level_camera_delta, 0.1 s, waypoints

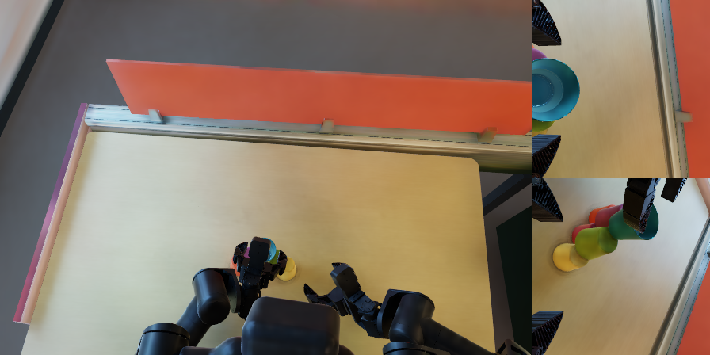R 167 1245 255, -41 71 57, 81 0 59, 95. L 5 1236 331, 16 71 68, 97 1 -24, 95. Camera 1495, 1 91 41, 100 -1 0

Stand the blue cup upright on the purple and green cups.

R499501499501499500501 L492480497500499500510
